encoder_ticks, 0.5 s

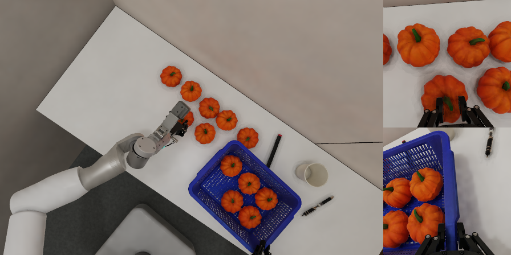R joints -4 23 -1 -122 65 45 -32, 463 -223 92, 78 19 -59, -6 -92 -38, 17. L joints -59 45 59 -76 -94 41 34, 625 281 70, 62 -4 -79, -1 -100 4, 23. Camera 566 191 1012, 6 5 -100, 63 -78 0
2000,2308,2031,662,2787,2560,1679,17,1377,2555,2718,1178,977,2515,2437,23

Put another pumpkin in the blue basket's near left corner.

2000,2308,2031,662,2787,2560,1679,0,1381,2549,2722,1192,984,2504,2432,0
